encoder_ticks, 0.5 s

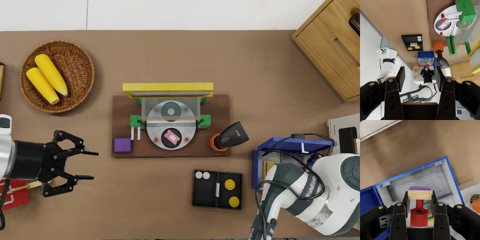R joints -77 -61 74 -142 47 104 83, 398 -393 75, -10 -18 -98, -89 45 1, 34. L joints 18 -13 -15 -117 -46 89 -69, 451 230 312, -13 -68 -73, 98 -18 -1, 53. Camera 484 11 870, 13 1 -99, -1 -100 -1
1174,1357,2888,429,2581,3237,2990,34,2248,1895,1875,714,1530,3059,1260,53

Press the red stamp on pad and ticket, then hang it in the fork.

1211,1347,2778,519,2522,3106,3052,0,2241,2081,1873,901,1579,2926,1359,49
